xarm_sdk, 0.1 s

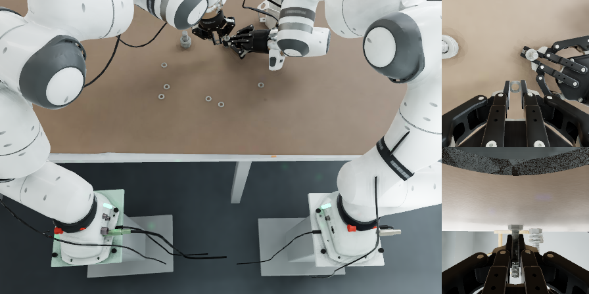R 558 -34 25, 33 85 -41, -93 36 -1, 10. L 512 0 89, 11 -17 -98, 7 -98 18, 18. Camera -219 6 985, 37 -2 -93, 0 -100 2
right.set_servo_cartesian([558.1, -33.6, 25.0, -179.1, 65.5, -110.5])
right.set_gripper_position(95)
left.set_servo_cartesian([512.5, -0.4, 88.6, 169.8, -5.5, 5.3])
left.set_gripper_position(172)

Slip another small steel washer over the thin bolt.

right.set_servo_cartesian([556.2, -33.6, 19.3, -179.4, 64.8, -110.4])
right.set_gripper_position(0)
left.set_servo_cartesian([537.6, -12.8, 98.1, 169.6, -7.5, 4.8])
left.set_gripper_position(5)
